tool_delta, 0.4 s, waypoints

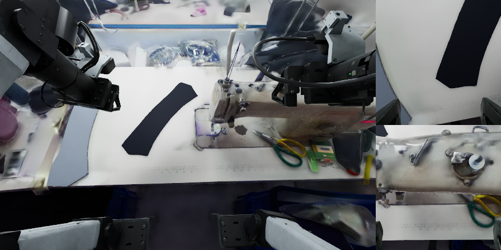R 242 254 212, -2 89 45, 100 1 3, 98. L -218 347 248, 3 97 25, 98 2 -18, 71. Camera 561, 2 88 47, 100 -2 0

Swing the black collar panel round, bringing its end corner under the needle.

L535526594497480524482
